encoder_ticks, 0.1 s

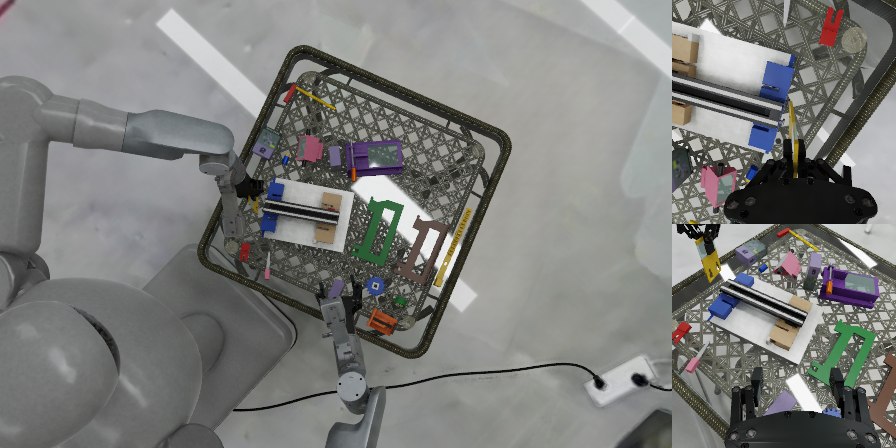R joints 34 85 -58 -114 55 8 24, 411 -198 183, 49 68 -55, 85 -51 12, 64. L joints -102 32 121 -91 -27 3 -58, 414 96 124, -5 -25 -97, -75 65 -13, 3. Camera 414 -191 1491, 7 7 -99, 71 -70 0
2432,3018,1392,748,2672,2137,2320,64,885,2415,3428,1009,1745,2085,1391,3

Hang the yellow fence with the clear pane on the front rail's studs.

2421,3055,1381,807,2707,2052,2436,64,882,2390,3446,1000,1785,2086,1387,0
